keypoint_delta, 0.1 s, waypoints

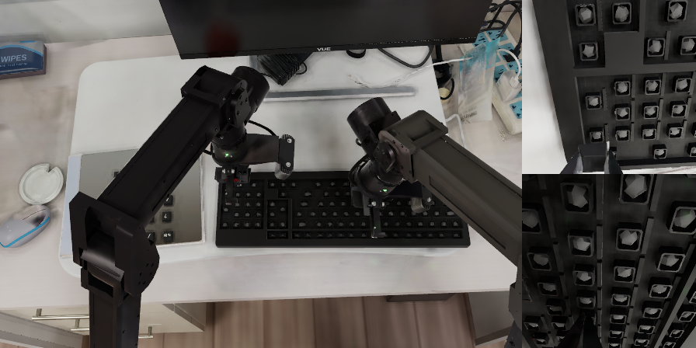R 97 843 312, -24 97 0, -2 0 -100, 0. L -110 824 357, -1 100 -8, -2 -8 -100, 17. Camera 867, -7 91 40, 100 8 0

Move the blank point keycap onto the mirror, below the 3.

R498508501496499495497498495 L500485499500502520499499486
